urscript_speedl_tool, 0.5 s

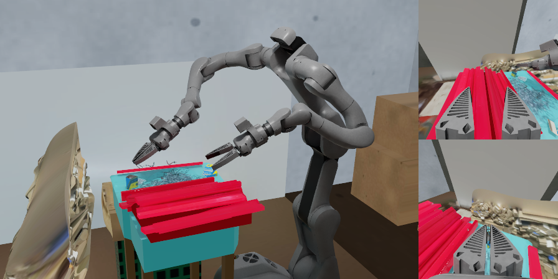R -317 735 1740, -67 51 -54, -63 -1 78, 8. L 10 669 1578, -87 46 -19, -21 1 98, 99. Camera 865, 0 34 94, 100 0 0

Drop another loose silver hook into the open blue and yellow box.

speedl(in_tool([0.010, 0.012, 0.032, 0.04, 0.49, -0.03]), a=5) # right
rq_move(255) # right
speedl(in_tool([0.000, 0.000, 0.000, 0.00, 0.00, 0.00]), a=5) # left
rq_move(43) # left
